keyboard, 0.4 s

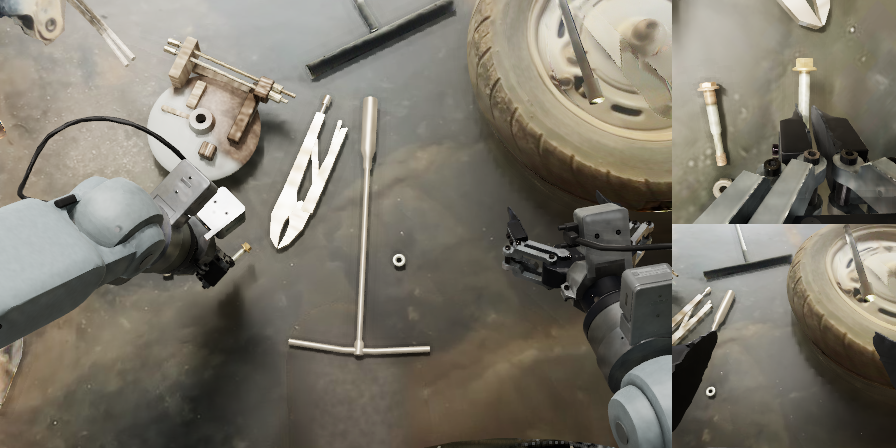R 227 962 306, -16 58 80, 98 3 18, 92. L -136 1192 299, 27 96 11, 68 -11 -72, 7. Camera 1234, 0 96 28, 100 0 0

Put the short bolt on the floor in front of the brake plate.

L> a15 f9 w5 e1 x7
